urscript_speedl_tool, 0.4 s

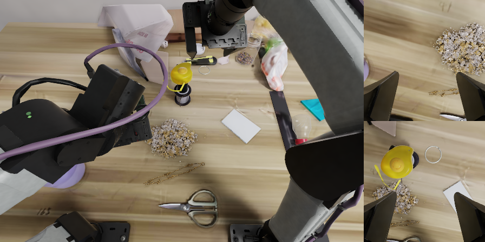R 72 303 375, -11 82 57, 99 3 15, 86. L -145 396 189, -14 77 62, 98 0 21, 87. Camera 554, 0 88 48, 100 0 0

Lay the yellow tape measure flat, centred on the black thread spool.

halt
